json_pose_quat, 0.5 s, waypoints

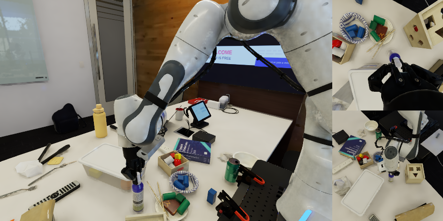R 511 221 158, -10 -2 -100, -28 96 0, 24. Camera 92 549 642, 61 -72 -34, -76 -65 3
{"arm": {"position": [0.511, 0.221, 0.158], "rotation": [0.049, 0.140, -0.989, 0.005], "gripper": 0.024}}

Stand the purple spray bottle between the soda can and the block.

{"arm": {"position": [0.508, 0.219, 0.187], "rotation": [0.054, 0.139, -0.989, 0.006], "gripper": 0.000}}
